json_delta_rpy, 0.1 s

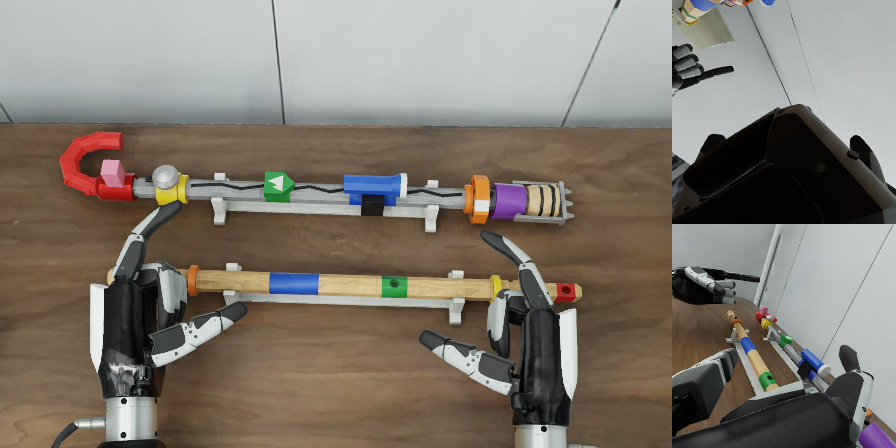R 446 -108 132, 50 86 6, 80 -49 35, 97, tips -19 96 181, -11 217 174, -16 124 109, -30 128 112, -51 130 118. L 464 135 152, 40 -85 35, 78 52 36, 98, tips 56 99 169, 52 221 158, 39 129 100, 54 130 101, 76 130 103. Camera 150 8 844, 46 0 -89, 1 -100 0

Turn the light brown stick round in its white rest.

{"right": {"position": {"x": -4.4, "y": -9.0, "z": 7.9}, "rotation": {"roll": 1.4, "pitch": 0.0, "yaw": 0.1}, "grip": 0.59, "thumb": {"thumb_x": 4.4, "thumb_y": 12.0, "thumb_z": 1.5}, "index": {"index_x": 1.9, "index_y": -12.9, "index_z": 3.6}}, "left": {"position": {"x": 0.8, "y": -1.1, "z": -2.0}, "rotation": {"roll": 1.8, "pitch": 0.9, "yaw": -0.1}, "grip": 0.59, "thumb": {"thumb_x": -2.0, "thumb_y": 12.3, "thumb_z": 1.4}, "index": {"index_x": -2.8, "index_y": -12.7, "index_z": 4.4}}}
